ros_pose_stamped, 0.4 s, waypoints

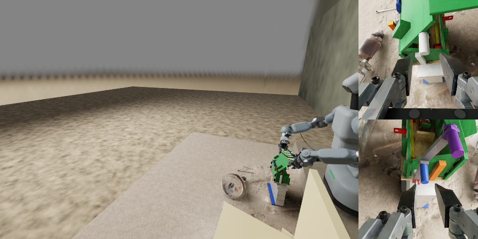R 424 -151 345, 7 72 -69, 97 12 23, 24. L 383 228 415, 24 -66 -72, -97 -12 -21, 33. Camera 602 1836 1219, 44 -86 -28, -89 -45 0
right_pose: {position: {x: 0.4242, y: -0.1514, z: 0.3447}, orientation: {x: -0.574, y: -0.719, z: -0.329, w: 0.213}}
right_gripper: {position: 0.0241}
left_pose: {position: {x: 0.3835, y: 0.2277, z: 0.4149}, orientation: {x: 0.669, y: -0.641, z: 0.337, w: 0.167}}
left_gripper: {position: 0.0331}

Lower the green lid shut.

right_pose: {position: {x: 0.4243, y: -0.1520, z: 0.3447}, orientation: {x: -0.575, y: -0.719, z: -0.329, w: 0.212}}
right_gripper: {position: 0.0239}
left_pose: {position: {x: 0.3832, y: 0.2262, z: 0.4174}, orientation: {x: 0.666, y: -0.633, z: 0.353, w: 0.174}}
left_gripper: {position: 0.0336}
